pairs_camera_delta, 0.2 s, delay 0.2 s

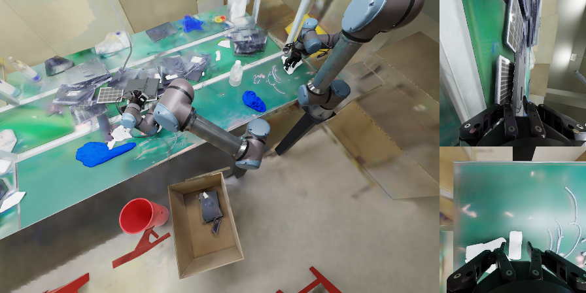R 524 -591 1228, 0 38 93, -89 43 -17, 55. L -531 -348 1100, -12 -71 70, -13 -69 -72, 30. Camera 1728, 0 -38 -93

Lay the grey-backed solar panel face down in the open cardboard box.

R: position x=+0 y=-9 z=-21 grip=+1 | L: position x=+0 y=-4 z=-3 rotation rx=+0.0 ry=-0.5 rz=+0.2 grip=-30
